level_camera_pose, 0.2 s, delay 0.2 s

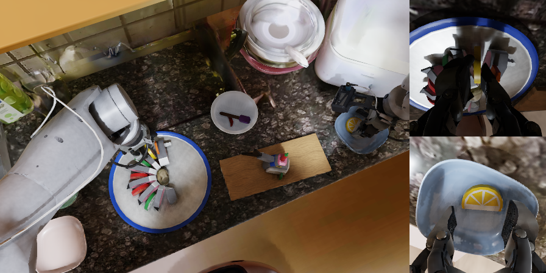R 424 793 306, -12 99 7, 50 0 87, 61. L -149 762 236, 12 99 5, 85 -13 51, 7. Camera 812, 0 94 33, 100 0 0
R606698326488599507550500587061 L463691309512599505585487551007

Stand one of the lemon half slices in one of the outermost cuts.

R606700327488599507550500587062 L463692308513599505585487551000
